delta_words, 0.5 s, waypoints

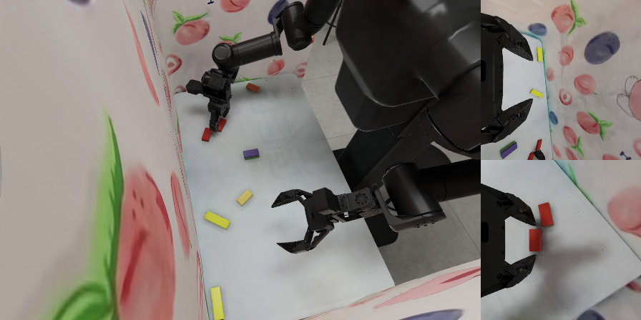R -84 964 703, 0 100 -1, 40 1 92, 78. L 77 730 197, -83 56 -5, -9 -3 100, 95. Camera 972, 0 88 48, 100 0 0

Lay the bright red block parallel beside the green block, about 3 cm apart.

R left 2 up 18 away 1 tipaway 0 close 31
